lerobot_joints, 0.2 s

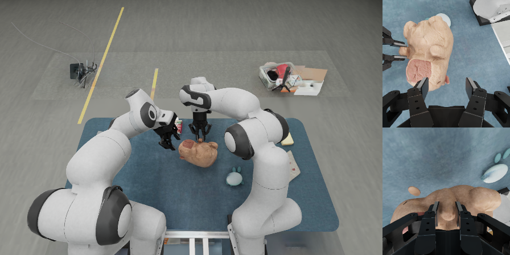R joints 11 30 11 -98 7 87 -3, 437 -26 178, -67 -5 -74, -24 -93 28, 23. L joints -16 -23 10 -146 -28 111 66, 349 105 287, -22 -47 -85, -95 28 9, 56. Camera -118 30 1163, 54 0 -84, 0 -100 0
{"right_j1.pos": 11.4, "right_j2.pos": 30.1, "right_j3.pos": 11.4, "right_j4.pos": -97.6, "right_j5.pos": 7.0, "right_j6.pos": 86.8, "right_j7.pos": -3.4, "right_grip.pos": 27, "left_j1.pos": -16.2, "left_j2.pos": -22.8, "left_j3.pos": 9.9, "left_j4.pos": -146.4, "left_j5.pos": -28.1, "left_j6.pos": 111.2, "left_j7.pos": 66.3, "left_grip.pos": 66}

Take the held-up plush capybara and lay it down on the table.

{"right_j1.pos": 13.7, "right_j2.pos": 28.0, "right_j3.pos": 12.7, "right_j4.pos": -98.2, "right_j5.pos": 8.4, "right_j6.pos": 88.1, "right_j7.pos": 1.0, "right_grip.pos": 0, "left_j1.pos": -17.0, "left_j2.pos": -21.5, "left_j3.pos": 10.6, "left_j4.pos": -146.7, "left_j5.pos": -29.9, "left_j6.pos": 111.5, "left_j7.pos": 69.3, "left_grip.pos": 66}
